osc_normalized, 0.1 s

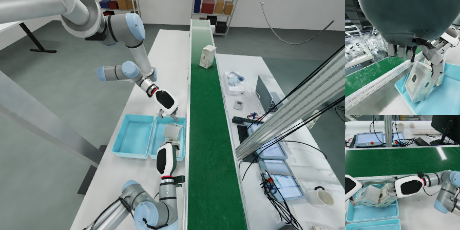R 458 49 -14, 15 60 -79, -15 80 58, 72, tips 35 67 199, 40 156 204, 32 113 125, 3 132 142, -23 143 119. L 393 252 38, 10 -21 -97, 99 -2 11, 89, tips -28 64 201, -35 167 209, -19 114 125, -3 124 104, 16 127 84. Camera 516 -231 739, -13 58 -81, 98 22 0

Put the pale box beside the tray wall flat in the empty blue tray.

[0.000, 0.000, 0.000, 0.000, 0.000, 0.000, -0.22, 0.000, 0.000, 0.000, 0.000, 0.000, 0.000, 0.000, 0.000, 0.000, 0.000, 0.000, 0.000, 0.000, 0.000, 0.000, 0.022, 0.009, -0.034, -0.045, -0.008, 0.018, -0.97, 0.000, 0.000, 0.000, 0.000, 0.000, 0.000, 0.000, 0.000, 0.000, 0.000, 0.000, 0.000, 0.000, 0.000, 0.000]
